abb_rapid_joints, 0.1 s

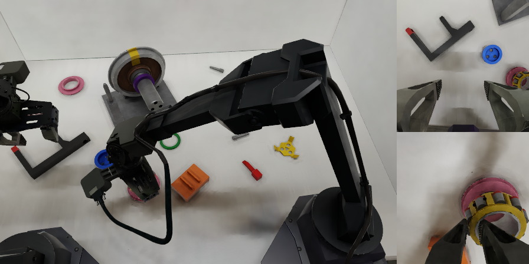R joints 64 32 10 -1 51 -48, 183 92 65, -1 -3 -100, 92 40 -2, 11. L joints 1 -20 46 0 55 1, 259 293 204, 16 1 -99, -2 -100 -1, 62. Camera -119 -3 715, 56 -8 -83, -15 -99 -1
T_ROB_R: MoveAbsJ [64.1,32.1,10.0,-1.5,50.6,-47.8], vmax, fine, tool0;
T_ROB_R: g_MoveTo 11.1;
T_ROB_L: MoveAbsJ [1.1,-20.4,45.7,0.0,55.0,0.7], vmax, fine, tool0;
T_ROB_L: g_MoveTo 62.2;

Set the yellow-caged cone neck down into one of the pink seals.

T_ROB_R: MoveAbsJ [64.4,32.4,9.8,-2.1,50.7,-47.1], vmax, fine, tool0;
T_ROB_R: g_MoveTo 0.0;
T_ROB_L: g_MoveTo 62.6;
